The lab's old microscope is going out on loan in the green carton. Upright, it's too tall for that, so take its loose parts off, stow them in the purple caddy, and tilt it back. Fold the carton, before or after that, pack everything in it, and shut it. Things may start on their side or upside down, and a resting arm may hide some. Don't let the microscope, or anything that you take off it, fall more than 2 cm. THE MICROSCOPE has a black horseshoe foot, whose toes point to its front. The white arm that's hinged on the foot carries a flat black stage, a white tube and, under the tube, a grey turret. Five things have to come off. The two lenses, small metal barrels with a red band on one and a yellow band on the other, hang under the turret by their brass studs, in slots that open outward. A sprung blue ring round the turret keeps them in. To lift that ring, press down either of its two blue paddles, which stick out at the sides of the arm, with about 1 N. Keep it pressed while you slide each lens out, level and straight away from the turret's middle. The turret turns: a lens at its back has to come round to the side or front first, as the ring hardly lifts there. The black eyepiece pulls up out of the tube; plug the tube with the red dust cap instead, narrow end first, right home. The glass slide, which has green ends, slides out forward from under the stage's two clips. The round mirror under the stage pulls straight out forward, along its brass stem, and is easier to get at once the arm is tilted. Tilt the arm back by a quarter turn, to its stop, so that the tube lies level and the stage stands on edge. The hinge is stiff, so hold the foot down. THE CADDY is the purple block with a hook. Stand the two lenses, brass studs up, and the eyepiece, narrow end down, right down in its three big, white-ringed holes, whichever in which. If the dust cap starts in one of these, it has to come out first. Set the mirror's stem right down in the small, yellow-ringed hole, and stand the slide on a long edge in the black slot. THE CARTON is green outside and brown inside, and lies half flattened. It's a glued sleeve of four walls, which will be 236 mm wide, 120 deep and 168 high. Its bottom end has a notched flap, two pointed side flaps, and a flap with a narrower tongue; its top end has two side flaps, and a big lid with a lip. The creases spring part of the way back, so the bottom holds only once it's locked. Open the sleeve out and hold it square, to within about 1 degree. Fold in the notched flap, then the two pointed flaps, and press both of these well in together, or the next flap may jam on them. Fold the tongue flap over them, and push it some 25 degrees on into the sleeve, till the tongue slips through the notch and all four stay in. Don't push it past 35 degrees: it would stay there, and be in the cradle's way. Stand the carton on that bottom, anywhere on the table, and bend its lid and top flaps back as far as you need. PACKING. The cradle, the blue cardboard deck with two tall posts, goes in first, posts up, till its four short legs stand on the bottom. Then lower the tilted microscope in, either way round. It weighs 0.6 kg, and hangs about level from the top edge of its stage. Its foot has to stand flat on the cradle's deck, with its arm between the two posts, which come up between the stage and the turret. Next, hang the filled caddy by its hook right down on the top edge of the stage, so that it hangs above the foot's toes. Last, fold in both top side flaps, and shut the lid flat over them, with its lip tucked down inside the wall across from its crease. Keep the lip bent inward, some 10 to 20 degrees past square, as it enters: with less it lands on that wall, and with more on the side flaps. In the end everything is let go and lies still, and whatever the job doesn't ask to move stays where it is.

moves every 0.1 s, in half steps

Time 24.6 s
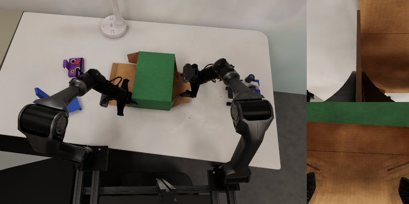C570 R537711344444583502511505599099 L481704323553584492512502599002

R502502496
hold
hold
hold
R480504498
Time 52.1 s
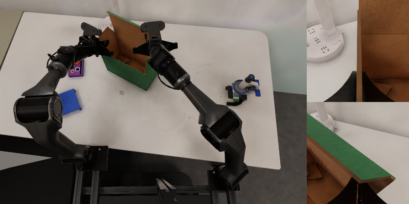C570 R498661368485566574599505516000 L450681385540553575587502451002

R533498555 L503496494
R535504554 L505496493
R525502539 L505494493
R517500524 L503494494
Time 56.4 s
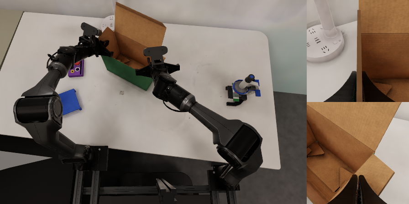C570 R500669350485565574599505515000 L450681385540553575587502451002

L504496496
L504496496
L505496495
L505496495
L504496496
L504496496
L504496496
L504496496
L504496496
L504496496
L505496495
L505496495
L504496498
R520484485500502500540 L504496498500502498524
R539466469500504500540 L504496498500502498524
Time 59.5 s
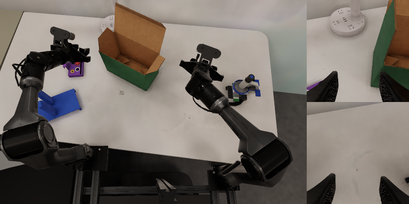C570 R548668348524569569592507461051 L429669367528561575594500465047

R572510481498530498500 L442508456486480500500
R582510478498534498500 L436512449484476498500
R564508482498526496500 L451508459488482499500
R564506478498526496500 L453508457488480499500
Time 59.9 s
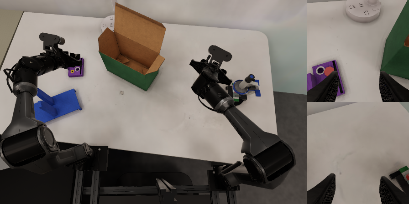C570 R558669346534569564585507448051 L419671360518566573597498477047

R571508473498528496500 L446510452488478499500
R583508468498534498500 L439512443486474500500
R588508463500538498500 L434512439484470500500
R588508461500538496500 L436512435484470500500
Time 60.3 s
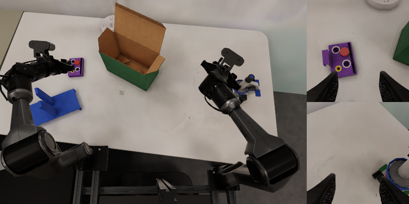C570 R570670343544568558575507435051 L409673352507571570600497492047

R582506460500536496500 L440512437484470500500
R581506456500538496500 L442512434484470500500
R581506452502538496500 L442512432484468500500
R577506453502536496500 L446512434486470500500
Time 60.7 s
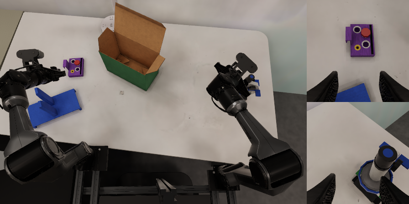C570 R582671338555567550562507422051 L399675342495577564600498510047

R552504466500526496500 L447510430486470500500
R528500479498514496500 L452510431486470502500
R513500488498508496500 L456508435488470501500
R509502491498504496500 L470504453492478501500
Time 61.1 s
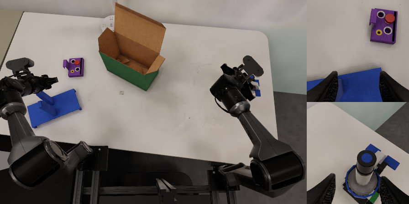C570 R586671336559566546556508418051 L391677333485581557597500526047

R509502491498504496500 L475502461492482501500
R507502491496504496500 L479502462494484501500
R505502493 L482502464494484501500
R505502493 L484502468494486501500
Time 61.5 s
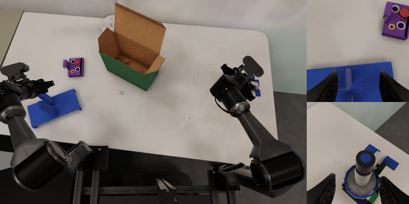C570 R587671335559566546556507418051 L388677328480583553594502534047

R505502493 L487500473494488501500
R505502493 L487500475496490498500
R507502493 L489498477496492498500
R505502495 L491498479496492500500
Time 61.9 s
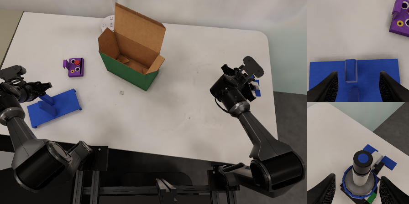C570 R587671335560566545556506417051 L386678325477584550592502538047

R502502498 L491498479496492500500
L492498483498492500500
L496498486
L499498492
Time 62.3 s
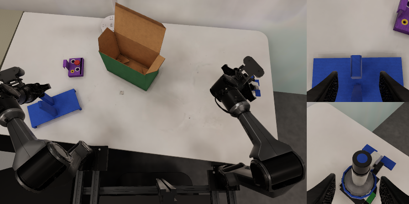C570 R587671335560566545555506417051 L385678323476584548591503541047

L499498494
L499498494
L499498494
L499496494
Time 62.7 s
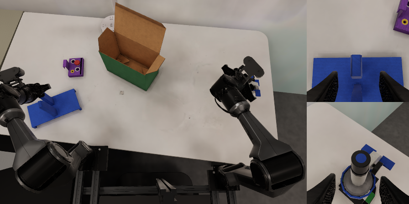C570 R588671334561566544555506417051 L385678323476584548591503541047

L499496494
L499496494
L499496494
L502496496
L500496496
L500496496
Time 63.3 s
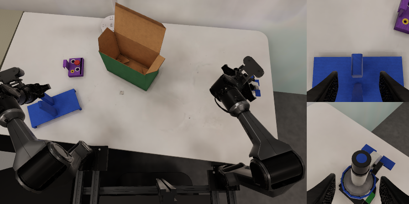C570 R587671335561566544555505417051 L385678323475584548591503541047

L500498496
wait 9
L497510508
L492522515
L490530519
L488532522
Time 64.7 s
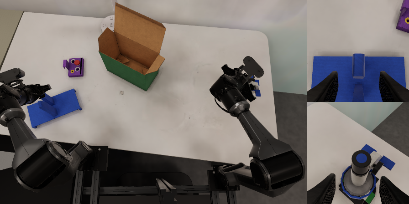C570 R587671335561566544555505417051 L384680323475585547591503542047

L490528521
L492518517
L494514517
L494516517
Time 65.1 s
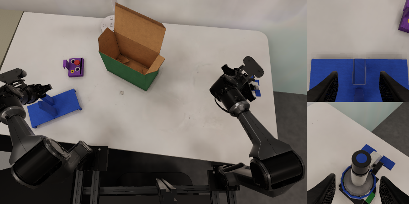C570 R587671335561566544555505417051 L383683325475585547591503542047

L494518517
L494516515
L494514515
L494514515
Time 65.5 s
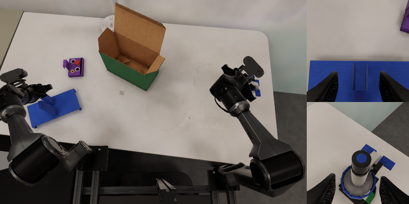C570 R587671335561566544555505417051 L382685326475585547591503542047

L496512515
L497508512
L499506510502502502460
L499504508502502502460
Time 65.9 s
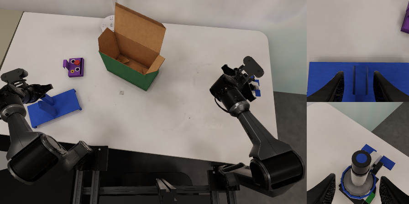C570 R587671335561566544555505417051 L382686326475585547591503542024

L499504508502502502467
L499502508500502502485
L499502508500502502485
L499502508502502502485
L499502508
L499502508
L499502508
L499502508
L499502508
L499502508
L499502508
L499502508
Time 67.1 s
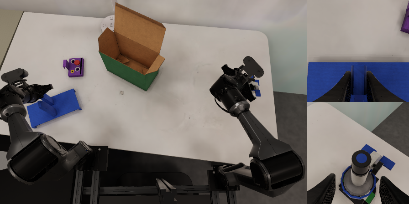C570 R587671335561566544555505417051 L382686326475584547591503542016

L499502506
L498502504
L498502504
hold
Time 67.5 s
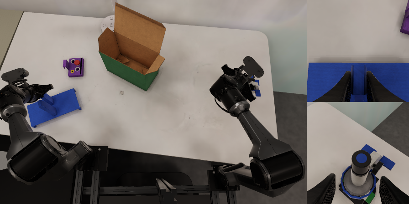C570 R587671335561566544555505417051 L382686327475584548591504541016

hold
L498474500
L500444500
L512420486499508508490
L525406473498514518490
L537410455495522529490
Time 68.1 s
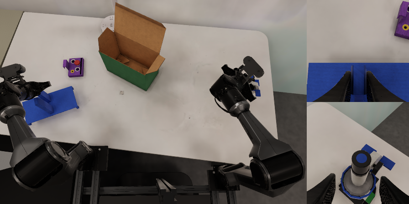C570 R587671335561566544555505417051 L384676326473582550593508537016

L544418444494526535490
L543428437495526539490
L544438428495526539490
L541446425495524539490
